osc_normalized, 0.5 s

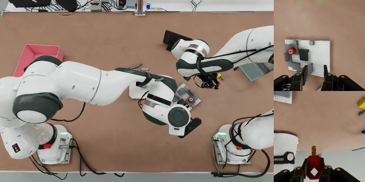R 266 -424 174, -41 -75 -52, 87 -50 4, 30. L 109 -184 169, 26 -22 -94, -57 75 -34, 36. Camera -96 30 1036, 36 0 -93, 0 -100 0

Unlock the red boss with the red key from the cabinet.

[-0.139, 0.310, -0.078, -0.019, 0.005, -0.274, 1.00, 0.000, 0.000, 0.000, 0.000, 0.000, 0.000, 0.19]
